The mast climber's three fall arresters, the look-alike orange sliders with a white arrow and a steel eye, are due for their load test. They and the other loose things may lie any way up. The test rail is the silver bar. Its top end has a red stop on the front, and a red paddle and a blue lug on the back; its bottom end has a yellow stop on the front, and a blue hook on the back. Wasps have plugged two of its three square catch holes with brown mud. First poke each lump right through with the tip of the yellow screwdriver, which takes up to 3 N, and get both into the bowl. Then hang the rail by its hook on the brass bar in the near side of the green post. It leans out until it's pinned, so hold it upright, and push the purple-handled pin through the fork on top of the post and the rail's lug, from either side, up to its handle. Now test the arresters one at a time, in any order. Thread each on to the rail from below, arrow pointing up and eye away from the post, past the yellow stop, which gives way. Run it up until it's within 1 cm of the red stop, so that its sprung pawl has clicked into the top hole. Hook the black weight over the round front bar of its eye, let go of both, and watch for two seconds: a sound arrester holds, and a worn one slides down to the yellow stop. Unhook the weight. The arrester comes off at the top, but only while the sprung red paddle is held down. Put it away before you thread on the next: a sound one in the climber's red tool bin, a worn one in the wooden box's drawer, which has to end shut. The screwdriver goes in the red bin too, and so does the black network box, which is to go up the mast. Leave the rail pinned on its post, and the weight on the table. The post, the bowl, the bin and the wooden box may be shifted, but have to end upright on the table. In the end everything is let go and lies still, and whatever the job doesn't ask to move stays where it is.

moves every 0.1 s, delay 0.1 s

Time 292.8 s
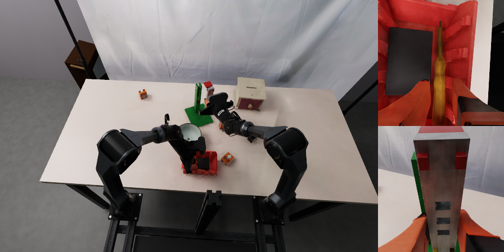C557 R526691412465534587593500537028 L510721339543588478504474404023

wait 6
L500483501
L500466502
L494460503501497501500
L487461505503495502500
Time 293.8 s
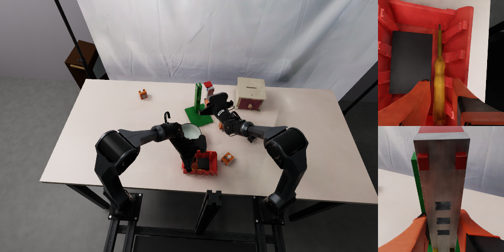C557 R526691412465534587593500537028 L510716340542588478504474404023

L474478510505492504520
L465491514507489506520
L469499513507490506509
L466504512508490507500
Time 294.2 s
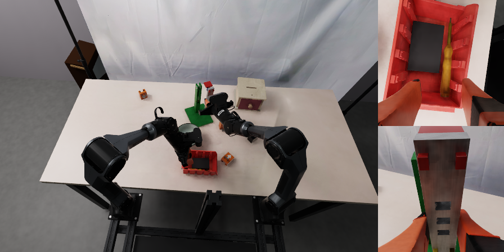C557 R526691412465534587593500537028 L503709343539591486513480403042

L463505515509489507500
L463505515509488506500
L462505515510488506500
L460505514511488506500
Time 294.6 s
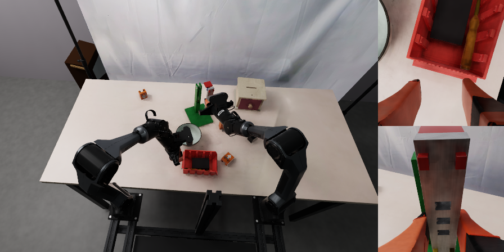C557 R526691412465534587593500537028 L492712348532595498525490404042

L462504513511489505500
L461503512512488505500
L459503512513488506500
L462503510512489505500
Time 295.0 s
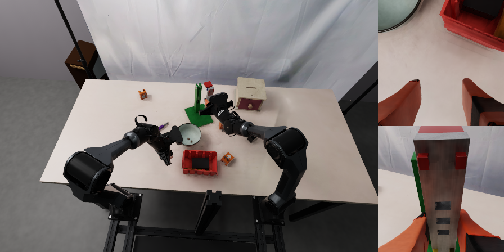C557 R526691412465534587593500537028 L479714352525596513537503407042

L462503515513489505500
L462503519514488505500
L467502519513490504500
L469501524514490504500
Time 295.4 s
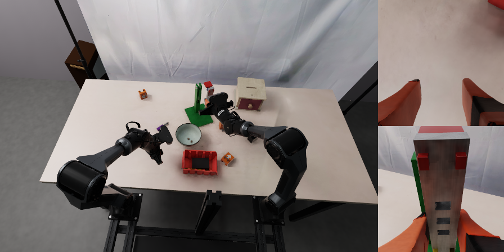C557 R526691412465534587593500537028 L467716357516595528547517413042

L470501528515491503500
L472500529515491503500
L472501530516492502500
L471503531517493501500
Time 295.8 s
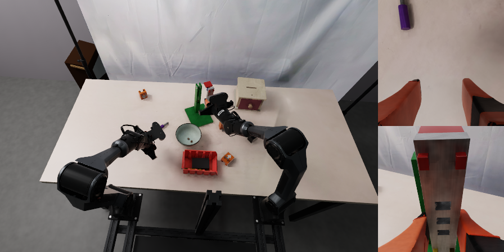C557 R526691412465534587593500537028 L457716366509589544555532423042

L476503525514495500500
L482502523515497496500
L485502522517499492500
L494504516516502486500
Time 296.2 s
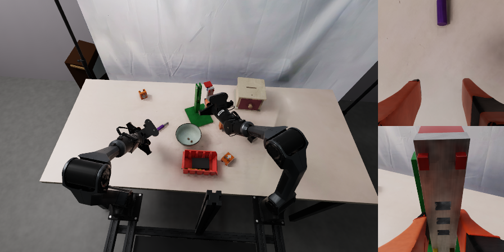C557 R526691412465534587593500537028 L449718375507581559559544433042

L506504508513505482500
L517503505508508479500
L520502506505508477500
L518503513503507477500
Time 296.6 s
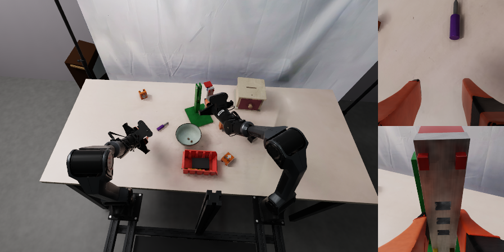C557 R526691412465534587593500537028 L449720379523570568564541436042

L515503517501507478500
L511501518501505483500
L509500516500505484500
L507502512500504485500
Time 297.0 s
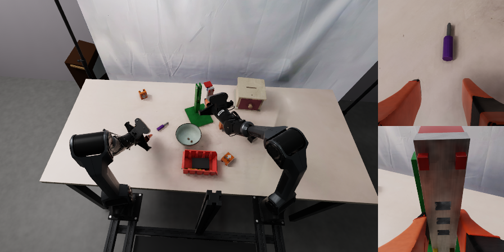C557 R526691412465534587593500537028 L453722384541564565567527431042

L506502510499504485500
L505501508499503488500
L505500506499503488500
L504502505498504486500
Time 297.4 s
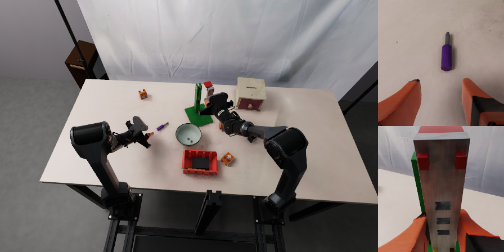C557 R526691412465534587593500537028 L455724387552559562568516428042

L504503504498504485500
L504502503498504486500
L504500501498503488500
L503498500499502492500
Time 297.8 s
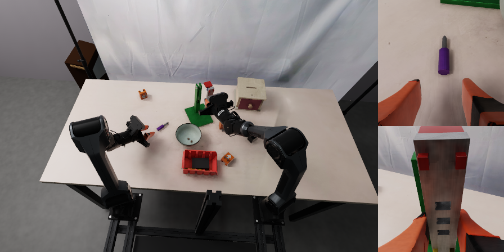C557 R526691412465534587593500537028 L455726389562553558566504425042

L502497500500501495500
L502496500501500497500
L502496500
L502496500
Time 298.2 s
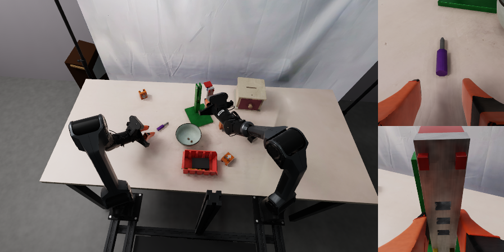C557 R526691412465534587593500537028 L456726389565551556565501424042

L501497500
hold
hold
hold
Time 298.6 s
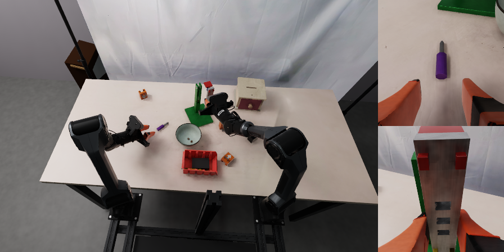C557 R526691412465534587593500537028 L456725389566550557565500424042

hold
L509507508
L516512515500501499500
L516512515
L515510516
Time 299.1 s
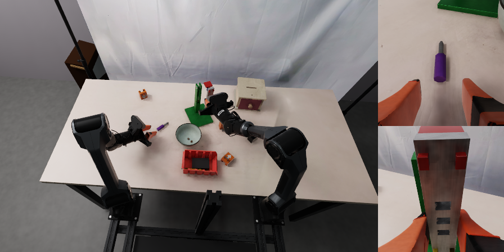C557 R526691412465534587593500537028 L459728391566550556566498425042

L513508516
L512508516
L508505511
L506505509
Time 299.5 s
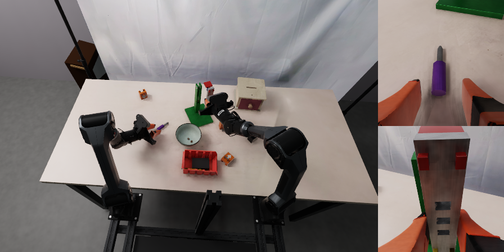C557 R526691412465534587593500537028 L463731395567549556565498424042

L506505508
L507505509
L506504508
L506504508
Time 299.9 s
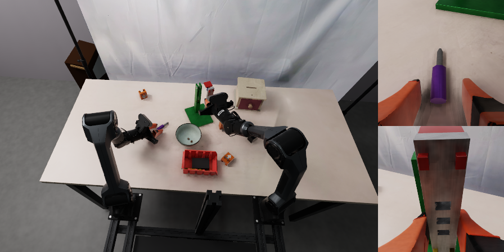C557 R526691412465534587593500537028 L465732396567549556566498424042

L505505508
L504505507
L503504505
L502503505
